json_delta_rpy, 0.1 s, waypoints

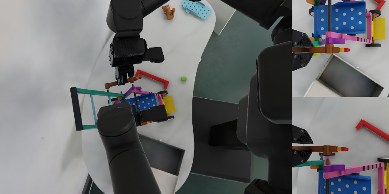R 481 -56 237, 22 9 -97, -43 90 -2, 12. L 404 110 234, 1 0 -100, -43 90 0, 12. Camera 329 160 963, 5 -23 -97, -98 -21 0

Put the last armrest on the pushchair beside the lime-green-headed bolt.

{"right": {"position": {"x": -2.1, "y": 4.8, "z": 0.0}, "rotation": {"roll": 0.0, "pitch": 0.1, "yaw": 0.0}, "grip": 0.00}, "left": {"position": {"x": -0.5, "y": 0.7, "z": 0.1}, "rotation": {"roll": 0.0, "pitch": -0.1, "yaw": 0.0}, "grip": 0.00}}
